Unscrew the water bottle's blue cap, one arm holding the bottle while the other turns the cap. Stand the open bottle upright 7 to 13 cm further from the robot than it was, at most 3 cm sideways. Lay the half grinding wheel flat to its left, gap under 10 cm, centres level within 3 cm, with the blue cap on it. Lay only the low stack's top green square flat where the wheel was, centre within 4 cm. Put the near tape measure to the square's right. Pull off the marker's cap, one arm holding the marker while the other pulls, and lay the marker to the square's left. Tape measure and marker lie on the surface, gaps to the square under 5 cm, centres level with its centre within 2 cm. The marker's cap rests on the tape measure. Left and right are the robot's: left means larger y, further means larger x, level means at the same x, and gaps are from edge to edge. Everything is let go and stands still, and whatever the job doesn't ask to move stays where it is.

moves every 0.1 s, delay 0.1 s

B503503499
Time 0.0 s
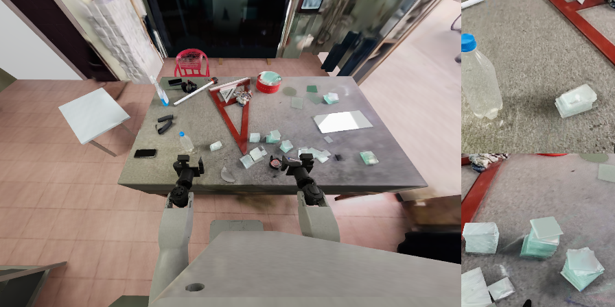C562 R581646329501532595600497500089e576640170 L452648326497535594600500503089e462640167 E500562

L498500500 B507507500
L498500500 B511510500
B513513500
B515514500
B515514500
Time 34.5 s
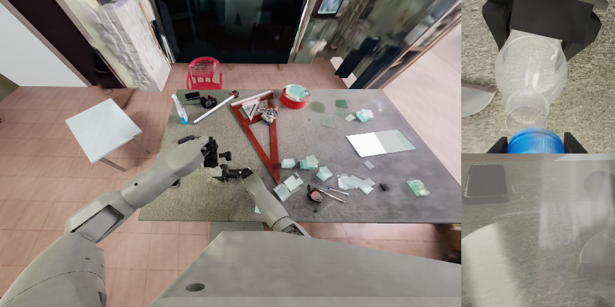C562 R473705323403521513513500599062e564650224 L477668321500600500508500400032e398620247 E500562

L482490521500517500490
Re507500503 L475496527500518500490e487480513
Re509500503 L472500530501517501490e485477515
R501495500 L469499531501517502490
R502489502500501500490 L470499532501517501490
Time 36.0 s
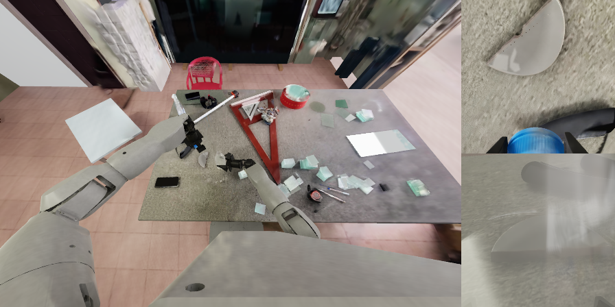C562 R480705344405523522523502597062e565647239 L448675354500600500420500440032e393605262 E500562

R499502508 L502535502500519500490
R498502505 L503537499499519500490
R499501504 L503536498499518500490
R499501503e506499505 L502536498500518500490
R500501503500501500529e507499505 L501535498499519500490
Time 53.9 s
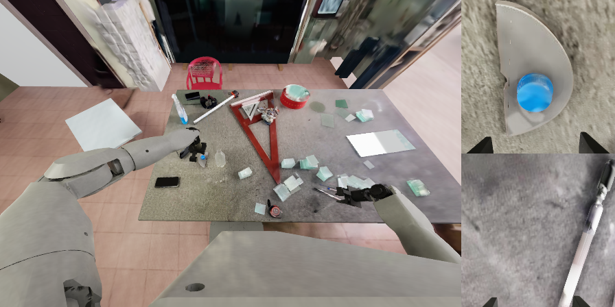C562 R663704284475597506524501597038e648614183 L449699355500600500401500512049e396594275 E500562

R539499512501501502500e511495522
R538498512501501502494
R539497513
R538498512501501501494
R533498511501502502500
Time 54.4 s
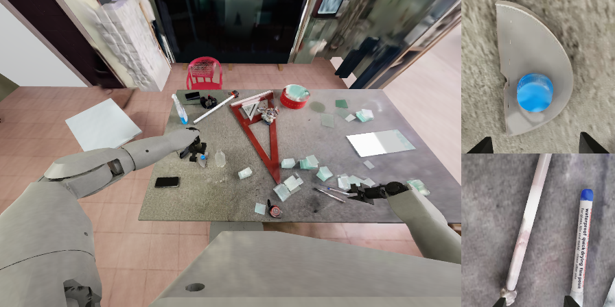C562 R681704288471596507525500597030e652613193 L449699355500600500401500512049e396594275 E500562

R524497510
R520497509
R517499507501500501500
R517499507
R515498506
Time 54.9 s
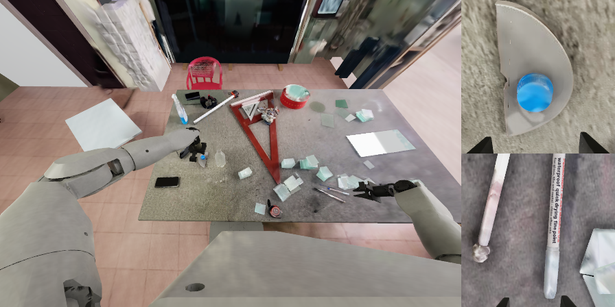C562 R692704291469595508527500596027e653613202 L449699355500600500401500512049e396594275 E500562

R512497506501500501500
R508497505
R508498504500501500495
R508499503500501500495
R509499504
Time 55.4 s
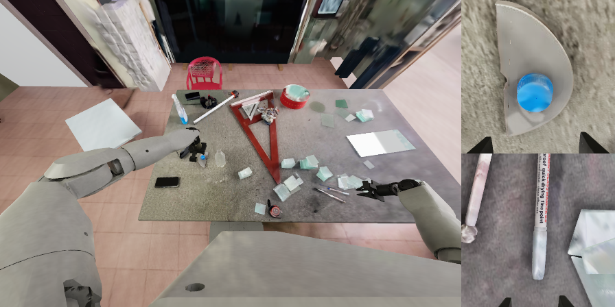C562 R696704292468594509528500596024e654613206 L449699355500600500401500512049e396594275 E500562

R509498504
R506498504
R503498503
R501499502
hold
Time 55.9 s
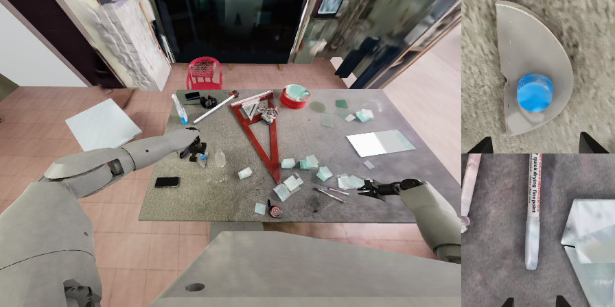C562 R698704293468594509528500596022e654613209 L449699355500600500401500512049e396594275 E500562

R501499501
R501499501
R501499501
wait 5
R498506500
R497511500
R493521500
R490526501
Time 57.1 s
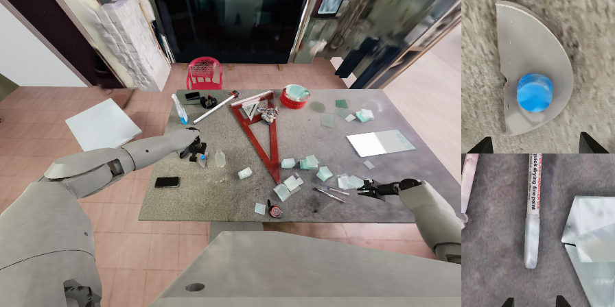C562 R699705293468594509528500596022e653613210 L449699355500600500401500512049e396594275 E500562

R489522500
R490519501
R493517501
R494515502
R495508503
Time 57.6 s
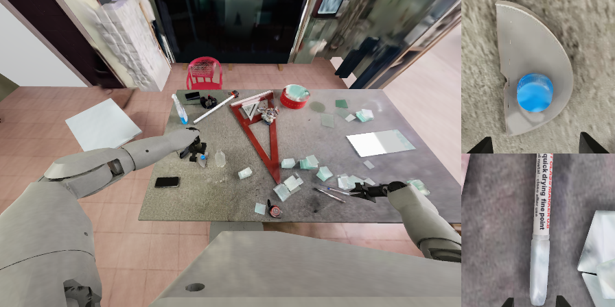C562 R695715293468594509528500596022e650617213 L449699355500600500401500512049e396594275 E500562

R494508502
R495510501
R495510501
R494509501
R495507501
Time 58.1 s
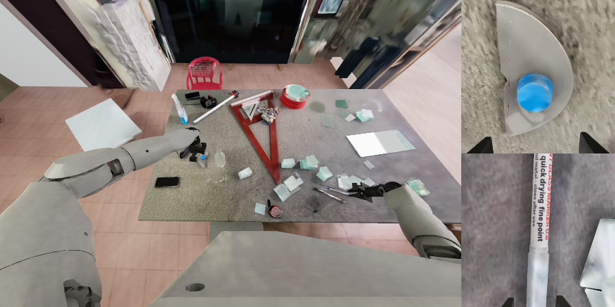C562 R694718293468594509528500596022e649618215 L449699355500600500401500512049e396594275 E500562

R496508501
R496509502
R496506502501501501478
R496503501501501501478
R498502500500501500489
